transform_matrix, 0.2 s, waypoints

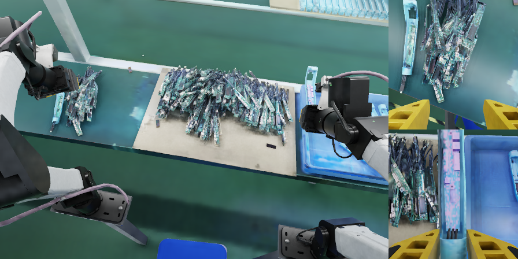R 305 -251 160, 66 3 -75, 5 -100 1, 21. L 258 442 180, 44 11 -89, 41 -91 8, 47. Camera -122 -5 718, 50 10 -86, 18 -98 0
right matrix: 0.749 0.046 0.661 0.305 0.038 -0.999 0.026 -0.251 0.661 0.005 -0.750 0.160; gripper: 0.021
left matrix: 0.800 0.412 0.436 0.258 0.405 -0.907 0.115 0.442 0.443 0.084 -0.893 0.180; gripper: 0.047

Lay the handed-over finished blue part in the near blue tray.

right matrix: 0.766 0.069 0.640 0.316 0.060 -0.998 0.036 -0.268 0.641 0.011 -0.768 0.147; gripper: 0.007
left matrix: 0.815 0.335 0.473 0.253 0.336 -0.938 0.086 0.457 0.472 0.089 -0.877 0.172; gripper: 0.046
